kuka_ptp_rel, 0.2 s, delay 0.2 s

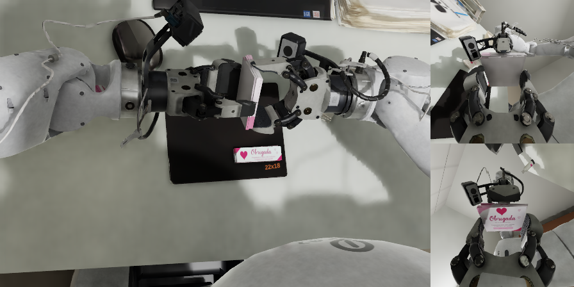R joints -62 -49 46 -93 70 29 50, 339 -2 212, 0 100 0, -71 0 -70, 84. L joints 15 -45 24 -90 -4 -49 15, 338 7 209, 0 -100 0, -71 0 70, 68. Camera 152 198 873, 16 -21 -96, -4 -98 21

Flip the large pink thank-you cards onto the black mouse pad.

R: GRIP(42.5)
L: GRIP(34.7)
